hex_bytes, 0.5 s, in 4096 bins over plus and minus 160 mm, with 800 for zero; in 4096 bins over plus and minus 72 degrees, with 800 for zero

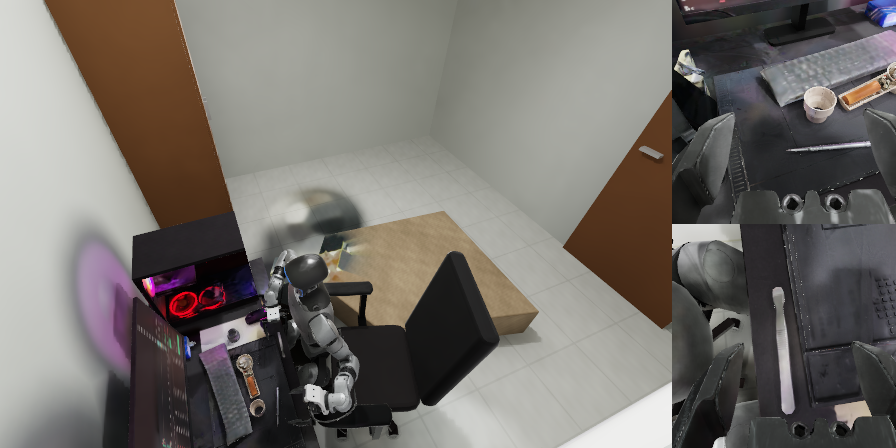R -252 1315 703, 16 69 -71, -97 -2 -24, 72. L -146 1189 380, -96 28 -4, -5 -5 100, 84. Camera 1372, 0 69 73, 100 0 0

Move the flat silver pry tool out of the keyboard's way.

7DB7E77F18217EF7EF23F800800800800800800000
